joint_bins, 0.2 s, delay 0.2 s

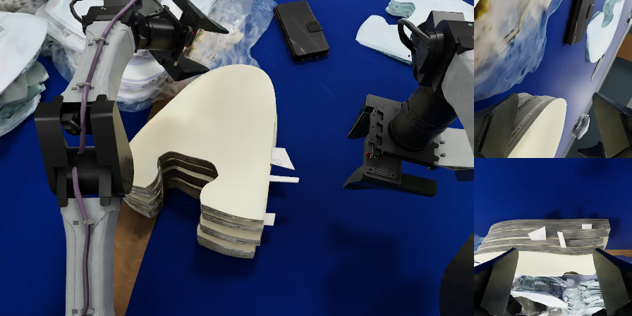R joints -6 100 87 -77 -9 95, 326 -164 152, 3 16 -99, -98 19 0, 87. L joints 2 155 144 -40 43 -50, 611 73 92, 48 -67 -56, 33 -46 83, 87. Camera 1 0 711, 50 3 -86, 1 -100 -2

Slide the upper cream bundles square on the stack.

128 128 128 128 128 128 255 127 130 130 130 127 126 255
